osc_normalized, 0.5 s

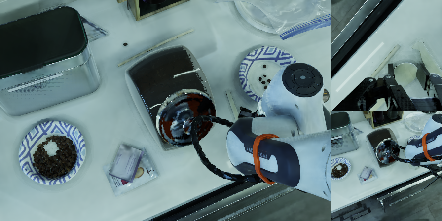R 428 38 18, 1 2 -100, 40 92 2, 39. Camera 105 267 1118, 33 0 -94, -1 -100 0

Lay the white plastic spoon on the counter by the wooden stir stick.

[-0.001, -0.001, -0.001, 0.000, 0.000, 0.000, -0.21]
